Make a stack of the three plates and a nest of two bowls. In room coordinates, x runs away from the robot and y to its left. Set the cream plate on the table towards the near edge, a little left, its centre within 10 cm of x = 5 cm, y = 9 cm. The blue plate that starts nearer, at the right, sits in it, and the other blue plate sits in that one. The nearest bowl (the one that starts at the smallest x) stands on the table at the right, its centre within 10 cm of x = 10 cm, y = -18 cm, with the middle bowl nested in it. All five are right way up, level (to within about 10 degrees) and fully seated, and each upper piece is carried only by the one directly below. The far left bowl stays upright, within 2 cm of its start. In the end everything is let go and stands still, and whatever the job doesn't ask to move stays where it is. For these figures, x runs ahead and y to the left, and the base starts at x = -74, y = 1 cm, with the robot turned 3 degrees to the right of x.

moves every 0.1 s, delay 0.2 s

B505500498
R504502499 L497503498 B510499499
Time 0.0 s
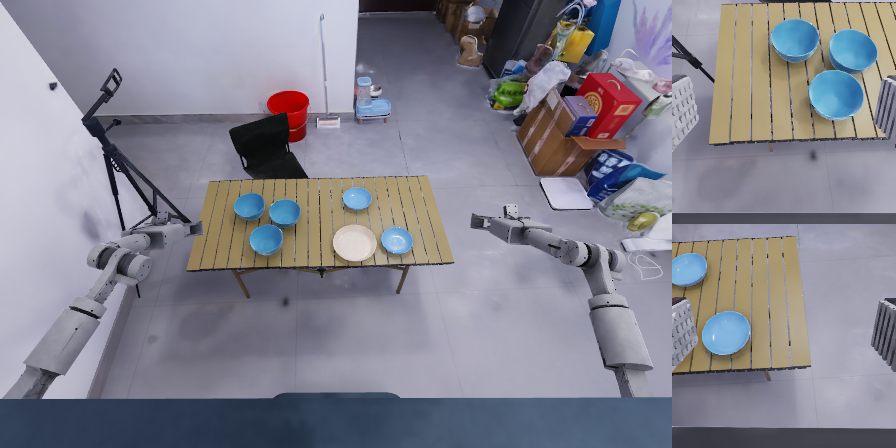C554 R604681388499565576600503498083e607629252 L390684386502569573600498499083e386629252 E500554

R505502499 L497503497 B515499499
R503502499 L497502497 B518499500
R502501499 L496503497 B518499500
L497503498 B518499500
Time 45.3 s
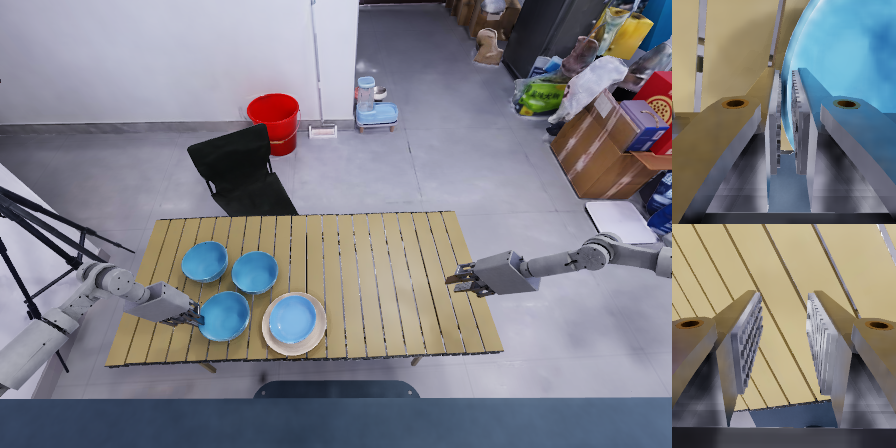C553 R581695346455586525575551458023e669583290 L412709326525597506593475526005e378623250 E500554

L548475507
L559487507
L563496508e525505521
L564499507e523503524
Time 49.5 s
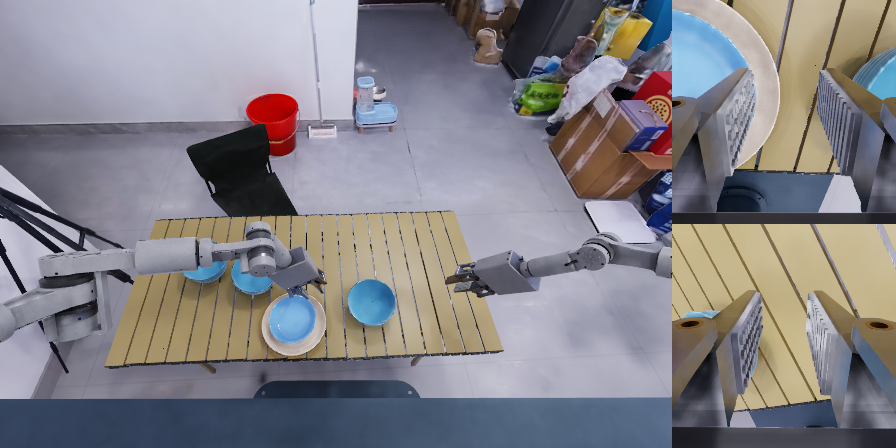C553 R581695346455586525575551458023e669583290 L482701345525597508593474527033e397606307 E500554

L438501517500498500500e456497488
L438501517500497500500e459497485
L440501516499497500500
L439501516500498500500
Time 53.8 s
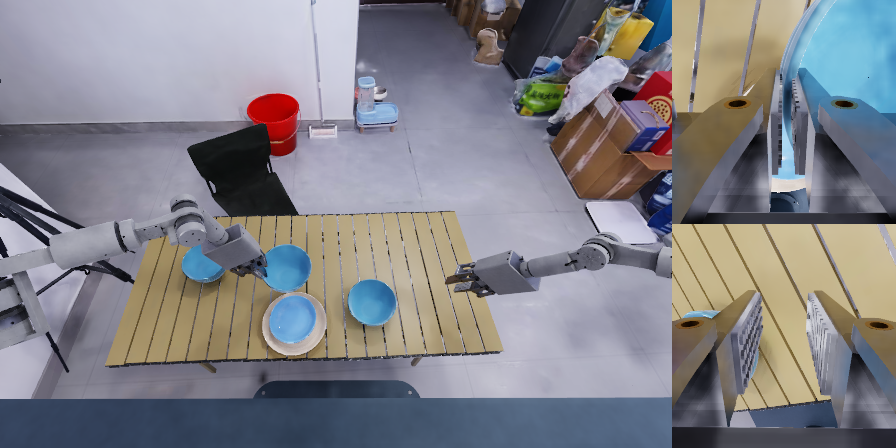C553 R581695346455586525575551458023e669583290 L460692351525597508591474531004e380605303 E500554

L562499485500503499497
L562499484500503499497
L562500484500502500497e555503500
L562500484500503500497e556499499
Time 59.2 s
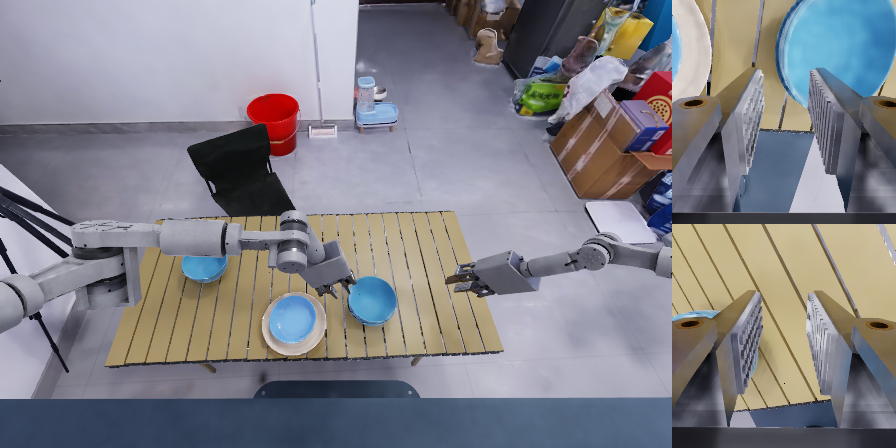C553 R581695346455586525575551458023e669583290 L507685336525597506594474524023e415598316 E500554

done
